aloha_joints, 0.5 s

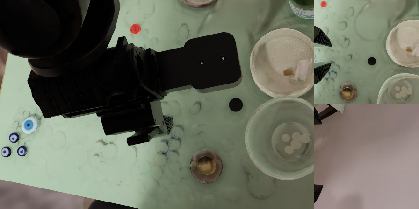R joints 9 -9 -17 -116 10 46 39, 471 -348 167, 79 19 -59, 24 -97 2, 94. L joints -51 26 -90 -100 95 75 46, 230 55 37, -1 -1 -100, -93 -38 1, 28. Camera 183 -173 859, 6 27 -96, 21 -94 -25
[-0.891, 0.453, -1.569, -1.750, 1.655, 1.316, 0.808, 0.29, 0.160, -0.159, -0.304, -2.022, 0.173, 0.803, 0.678, 1.00]

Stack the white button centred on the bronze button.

[-1.018, 0.465, -1.724, -1.777, 1.463, 1.263, 0.543, 0.28, 0.160, -0.159, -0.304, -2.022, 0.173, 0.803, 0.678, 1.00]
